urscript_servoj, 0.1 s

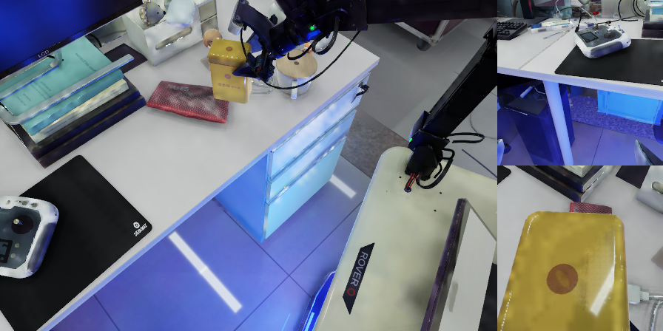R joints 4 82 64 -20 -10 -9, 422 -243 190, 73 22 -65, 30 -95 1, 58. L joints -4 0 0 -9 -7 4, 235 301 121, 98 5 -19, 4 -100 -8, 87. Camera 141 270 724, 24 -47 -85, -89 -46 0
servoj([0.0693, 1.4351, 1.1214, -0.3577, -0.1758, -0.1652]) # right
rq_move(87) # right
servoj([-0.0689, -0.0045, 0.0087, -0.1596, -0.1250, 0.0705]) # left
rq_move(0) # left

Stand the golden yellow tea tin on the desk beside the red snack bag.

servoj([0.1474, 1.5482, 1.1968, -0.4094, -0.4261, -0.4018]) # right
rq_move(207) # right
